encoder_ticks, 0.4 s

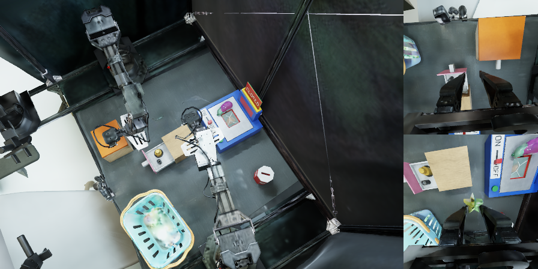R joints -15 6 5 0 72 -10, 106 -76 181, 4 12 -99, 100 -9 4, 28. L joints -7 8 10 -21 69 90, -112 85 144, -34 -1 -94, 1 100 -1, 35. Camera -33 -301 1193, 15 26 -95, 86 -50 0
1872,2115,2100,2043,2863,1939,28,1973,2137,2166,1804,2829,3071,35

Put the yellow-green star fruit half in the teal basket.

1946,2058,2159,2037,2879,1985,20,2040,2099,2260,1683,2829,3191,36
